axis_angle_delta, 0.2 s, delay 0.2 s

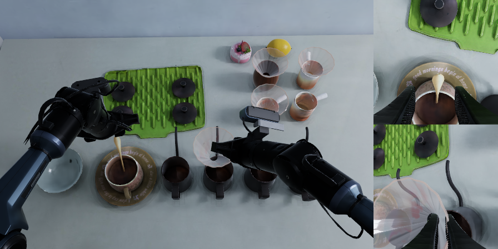R 284 -55 170, 44 41 -80, 5 -90 -43, 7. L 321 240 162, 23 5 -97, 23 -97 0, 40. Camera -1 6 862, 44 6 -90, 5 -100 -4

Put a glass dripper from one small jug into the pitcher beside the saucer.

right position: -1.5 5.6 0.3; rotation: 0.61 -0.65 -0.46 2.1; gripper: 0.0
left gripper: 4.0
